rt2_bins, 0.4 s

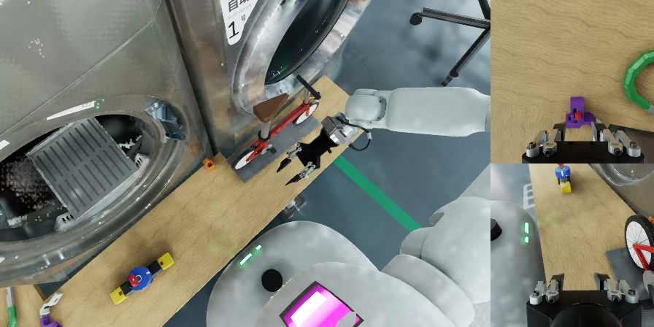R 302 -231 328, 9 73 -67, 97 -21 -10, 49. L 406 604 327, 14 -43 -89, 96 29 1, 40. Camera 203 13 1180, 23 -20 -95, -66 -75 0

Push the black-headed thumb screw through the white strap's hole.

0 132 83 130 120 137 123 126 130 126 114 128 128 130 153
